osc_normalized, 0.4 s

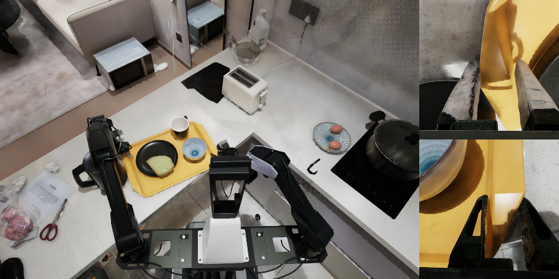R 404 17 21, 73 46 -50, 43 -89 -18, 28. L 394 449 21, -7 -23 -97, 17 -96 22, 32. Camera -181 44 1049, 55 0 -84, -1 -100 -1

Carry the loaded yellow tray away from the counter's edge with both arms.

[0.037, 0.005, 0.185, 0.013, -0.069, 0.001, 1.00, 0.019, 0.002, 0.152, 0.012, -0.047, 0.001, 1.00]
